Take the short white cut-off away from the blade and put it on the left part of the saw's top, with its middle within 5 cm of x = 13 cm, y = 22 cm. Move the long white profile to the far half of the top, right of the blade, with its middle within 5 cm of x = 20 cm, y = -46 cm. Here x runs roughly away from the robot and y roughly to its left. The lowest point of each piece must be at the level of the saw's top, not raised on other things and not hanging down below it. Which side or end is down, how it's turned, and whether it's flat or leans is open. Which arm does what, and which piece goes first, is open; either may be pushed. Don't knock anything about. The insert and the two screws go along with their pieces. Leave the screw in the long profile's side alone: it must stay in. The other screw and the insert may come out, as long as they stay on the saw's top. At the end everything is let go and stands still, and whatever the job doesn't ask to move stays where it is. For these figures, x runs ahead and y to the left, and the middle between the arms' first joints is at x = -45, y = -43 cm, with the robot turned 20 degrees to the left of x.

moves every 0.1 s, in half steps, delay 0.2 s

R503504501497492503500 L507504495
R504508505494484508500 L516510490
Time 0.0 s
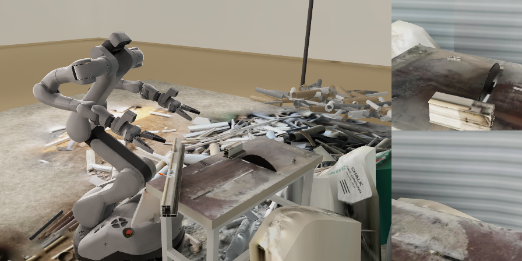C520 R459657622589536471469501405119e313608691 L501657740587536468465499406119e349605798

R508512512490474514500 L528518484501500502500
R513514514487464517500 L537524479501498504500
R517518518483454523500 L549526470503496503500
R520520521479450526500 L555528468504496505500
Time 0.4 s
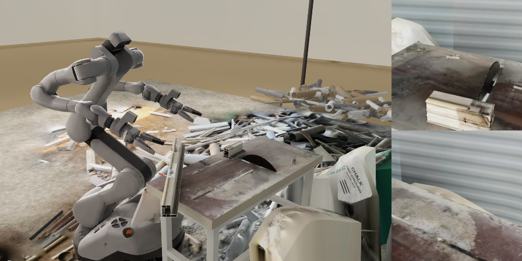C520 R460660623589543484485493401119e313613680 L506661737587538468466498406119e354613797

R522518522479448526500 L559528469502494506500
R522518520479446526500 L561528468503492508500
R519522517479446526500 L561528468503486508500
R518522515479446526500 L561524468503484508500
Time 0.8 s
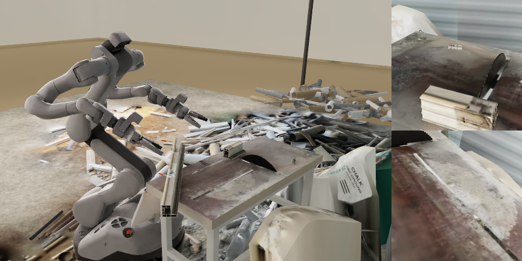C520 R463665627580560508524480405119e318623650 L516668731586544473470499405119e367631791

R517522513478448527500e587468317 L560526471503480509500
R518522511476448527500e599448332 L560526471503476509500
R516524509476446529500 L559526469501472510500
R516524509478446529500 L559526469500470513500
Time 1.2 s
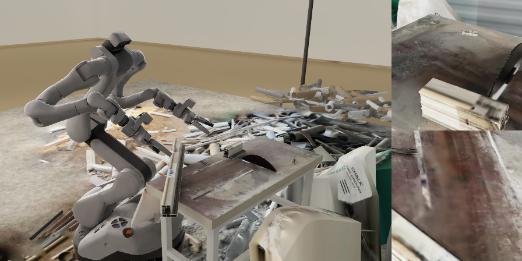C520 R466670630560576525561476425119e334620616 L527675725585550486484500401119e383645775

R518520509477446525500 L555524468498468513500e585522390
R519516506477446525500 L550520468498468511500e580508400
R520514504475446526500 L545518465497470510500
R530508490472446522500e655542476 L542516462495468510500
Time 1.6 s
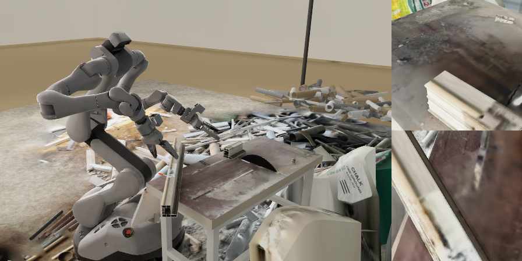C520 R466677635530590532589486457119e356607594 L537681721581558507508501400119e398651754

R542496498473442520500e665564487 L534512471496472508500
R555490511474436522500e692520480 L533504478498476505500
R557482512473436520500e691480476 L524504485497482503500
R555478506472438518500e684450476 L519500489498488501500
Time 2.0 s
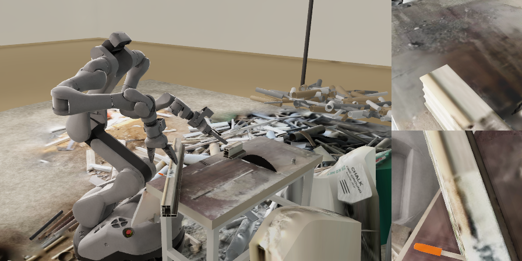C520 R464684634515594530596494472119e371603588 L543685716574564522528501404119e411650742

R549472494473446514500e655442478 L510500492
R541466484474456509500e625440482 L504500494
R538464474476468504500e590444486
R537462472483480500500e558456490
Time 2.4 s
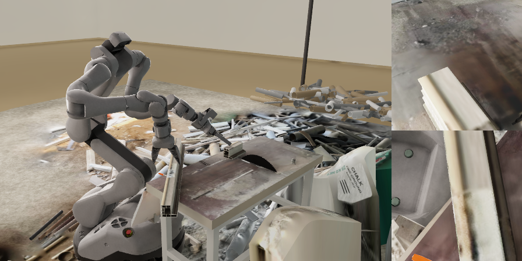C520 R467686639501596528600501491119e385604587 L546685715573564525533500406119e417650740

R538464481492492494500
R517486494
hold
hold
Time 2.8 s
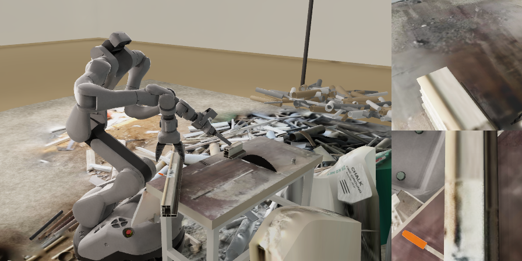C520 R471681635499598520600501499119e394599586 L546685715573564525533500406119e417650740

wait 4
R501512521 L517508505500498500500
R504522541 L536516511501494497500
R504534556 L548522511502490493500
R504542560e531512510 L553526513504488492500
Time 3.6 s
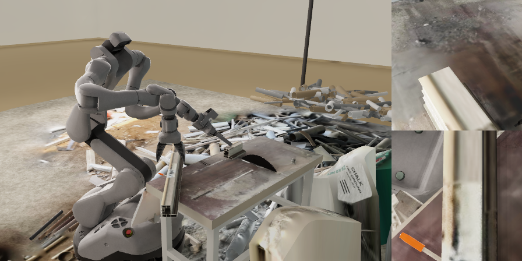C520 R472683639499598520600501500119e396600586 L548688716572564527535500406119e420650740

R503542558e530506508 L550524516504490494500
R514534546501502496500 L547524513504488492500
R508546542 L544528517504486492500
R497544527501502502474 L532524512504490494500
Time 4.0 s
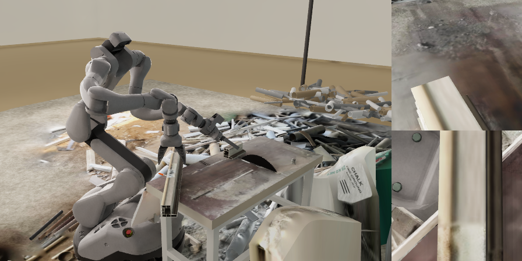C520 R473691649500598520600500499119e402603589 L558694719572561534543499410119e427649739

R498532513501502502474e511500502 L522512509504494494500
R501518504500502500460e506492498 L511504509503498497460
R510498499499500498460 L505498507501500497460
R504498501499500498460 L504496505501500497460
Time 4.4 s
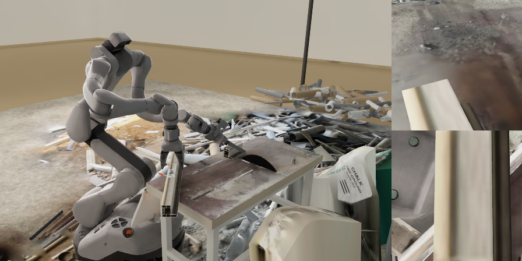C520 R472699653499598520600501499074e404605590 L562699720571558539548499412099e432648738

R500500500500500500460 L503494503502500499460
R503498501502500499460 L501496504502500499460
R503498501502500499460 L501498504502500499460
R503500501500502500460 L501498504502500499460
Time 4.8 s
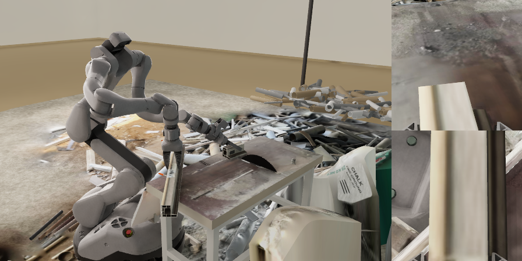C520 R473698653499598520600501499048e404605590 L563698721572558539548499412057e432648738

R501500502 L501498504502500499460
R503480497 L504478505
R506460494 L508458506
R521446482 L524446515
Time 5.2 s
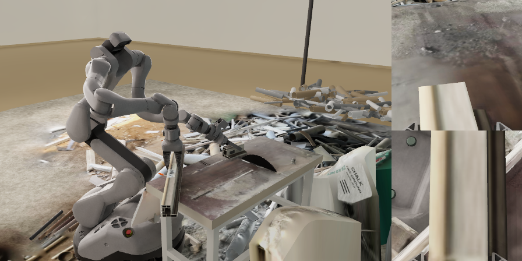C520 R473698652499598520600501499048e405604590 L562698721572558539548500412057e432648738

R534444469 L539444520
R526464478e507468491 L529462511
R514484493e504478494 L513482500
R506490500 L502496499
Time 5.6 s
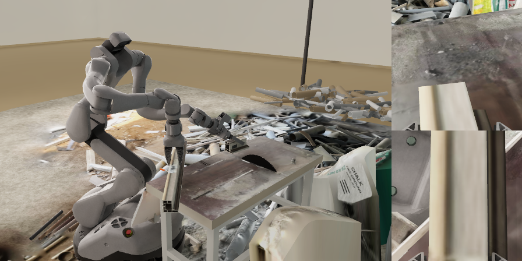C520 R476690648499598520600501498048e405600589 L567689724572557539548500412057e434647737

R506494500 L502496499
R504496501
R504496501
R503496501
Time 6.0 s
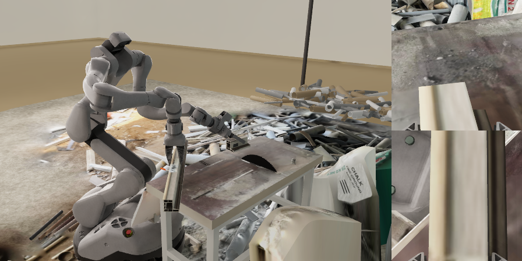C520 R476689648499598520600501498048e406598588 L568688724572557539548500412057e435647737

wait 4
R514498487 L518500509
R528496471 L536498517500504500490
R547496448 L560496528500508500490
R560496435 L576496537500510500490
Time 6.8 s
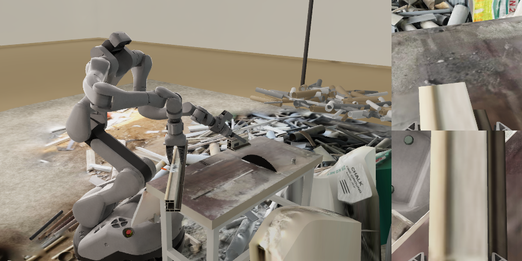C520 R479689646499598520600501499048e407598588 L571688726572558539547500412057e439646739

R571494423e528478503 L592492544502512499490
R575494417e536476507 L597492547502512499490
R579492417 L600494550502512499490
R579496417 L600494550502512499490
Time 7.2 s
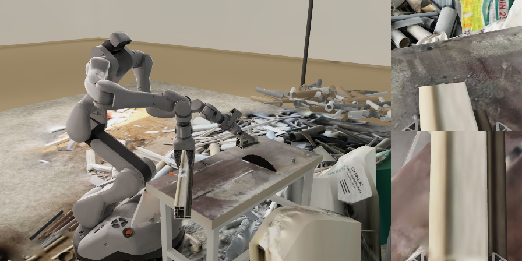C520 R492688631499598520600501499047e412596590 L588688735575558533541500409057e449644746

R570504421 L599498553502510499490
R574504421 L601502552500510500490
R566512433e564496537 L588508546499510498490
R552518444e563498542 L574510542501508497490
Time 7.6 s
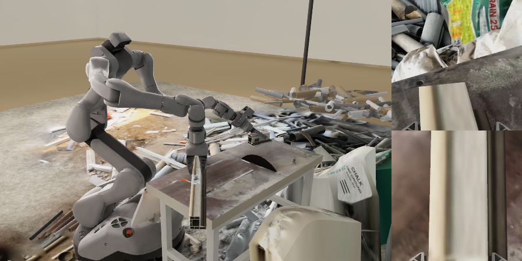C520 R507688614499598520600501498047e422595594 L608689745577558527533500406057e462639754

R538516468 L545520527
R524520485 L527522516
R504528499 L510522505
R498524501 L503518503
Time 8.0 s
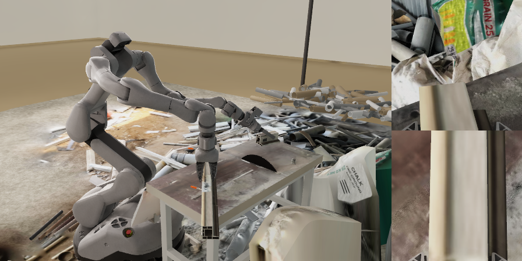C520 R516692605500598520600500499047e431596601 L618693750578558524530500405057e471633759

R496522501e504492501 L501516502
R496522499e504490501 L501516502
R506506498 L503516501
R509508501 L503514501
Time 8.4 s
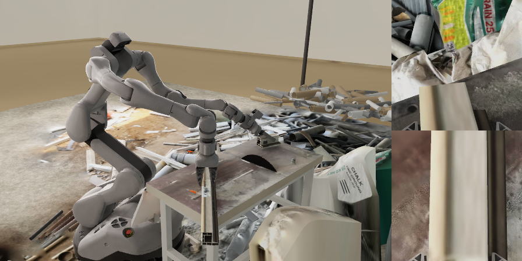C520 R514697605498598520600502499047e433597603 L618696750578558524530499405057e472632760

R498510501 L501508502
R496508499
R496506499
R497506499
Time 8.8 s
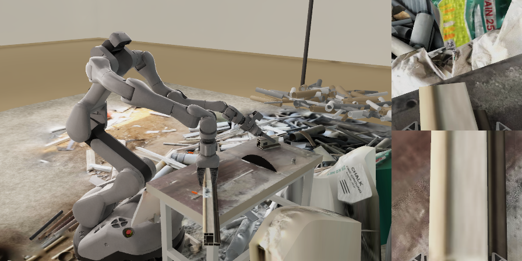C520 R516697605500598520600500499047e434597603 L618698750578558524530499405057e472632760

R497504499
R497502499
hold
hold
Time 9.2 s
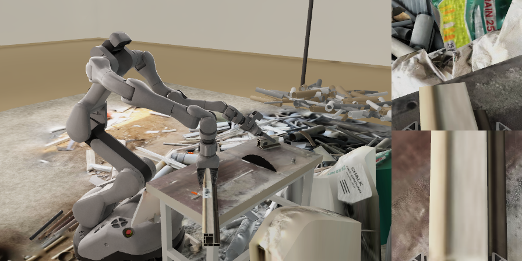C520 R515698605500598520600501499047e434597603 L618698751578557524530500405057e472632760

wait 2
R498500501500500500540 L500500500500502500536
R498500501500500500540 L500500500500500500536
R500500500500500500539 L501498502500500500531
R501502497500500500513 L500500500500500500507
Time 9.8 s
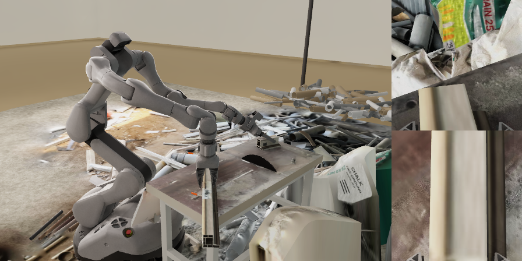C520 R515698606499598520600501499078e434597603 L618698751578557524529500404085e472632760

R499502498
hold
hold
hold
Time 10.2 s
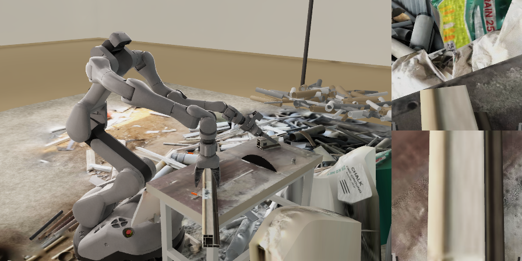C520 R516697605500598520600501499090e434597603 L618698751578557524530500404091e472632760

R500476500 L490474495
R500448500 L478448493
R504416499 L459422487
R505398496 L442412480
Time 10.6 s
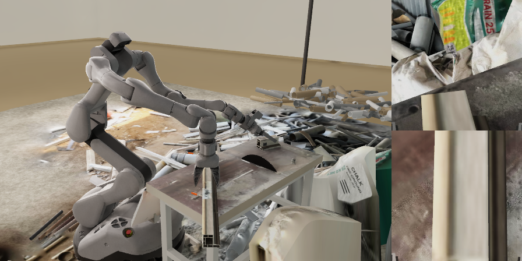C520 R515694606499598521600501499090e433595602 L617692751579557525529501404091e470634759

R507432495 L461448484
R505472496e497476492 L484490491
R499494498e499486496 L494506496
R506494498 L497502497
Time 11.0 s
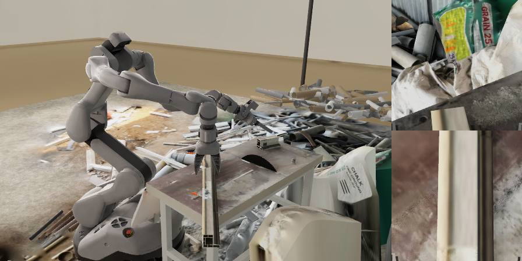C520 R515682606499598521600501499090e432588598 L610680749579557525529501404091e465638758

R504498501
hold
hold
hold
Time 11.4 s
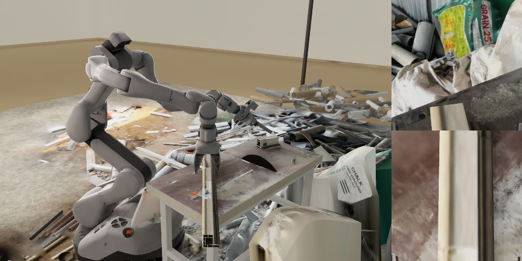C520 R515681606499598521600501499090e432587598 L610680748579557524529500404091e464638758

hold
hold
hold
hold
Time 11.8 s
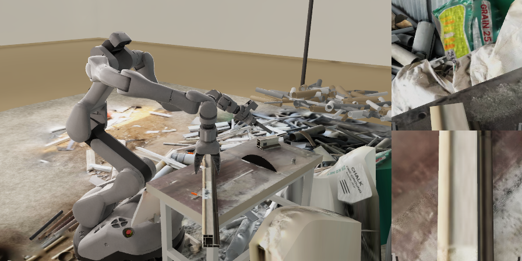C520 R515681605500598520600501499090e432587598 L610681748579557524529500404091e464638758

hold
hold
hold
hold
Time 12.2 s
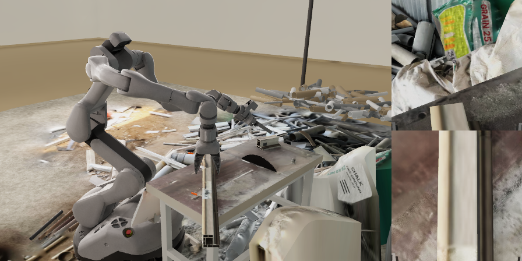C520 R515681605500598520600501499090e432587598 L610681748578557524529500404091e464638758

hold
hold
hold
hold
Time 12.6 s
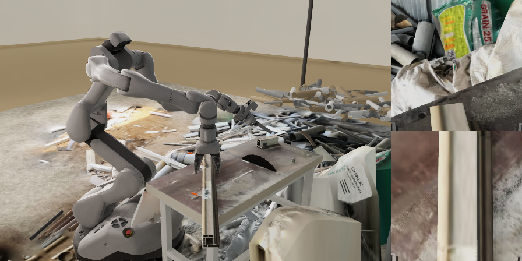C520 R515681605500598521600501499090e432587598 L610681748578557524529500404091e464638758

done
